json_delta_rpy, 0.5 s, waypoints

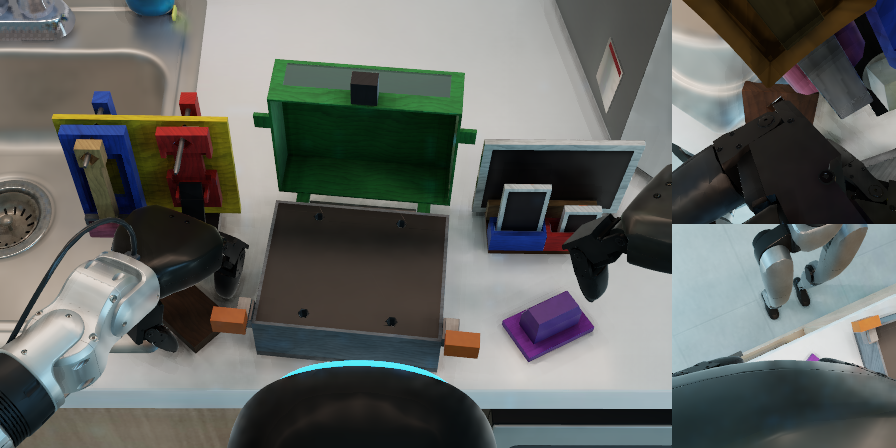R 260 -199 150, -25 20 -95, 39 92 10, 54, tips -43 49 123, -43 111 117, -61 44 48. L 326 149 15, -21 -25 -94, 78 -63 -1, 59, tips 42 51 124, 45 118 118, 60 45 48. Camera -114 -2 757, 59 3 -81, 4 -100 -2

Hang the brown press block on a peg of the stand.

{"right": {"position": {"x": 0.1, "y": 0.2, "z": 0.1}, "rotation": {"roll": 0.0, "pitch": -0.1, "yaw": 0.0}, "grip": 0.62, "thumb": {"thumb_x": 0.0, "thumb_y": 0.1, "thumb_z": 0.0}, "index": {"index_x": 0.1, "index_y": -0.3, "index_z": 0.0}}, "left": {"position": {"x": -0.2, "y": 1.4, "z": -1.8}, "rotation": {"roll": 0.0, "pitch": 0.1, "yaw": 0.2}, "grip": 0.29, "thumb": {"thumb_x": -1.8, "thumb_y": 10.2, "thumb_z": -0.4}, "index": {"index_x": -2.2, "index_y": -7.0, "index_z": -0.4}}}
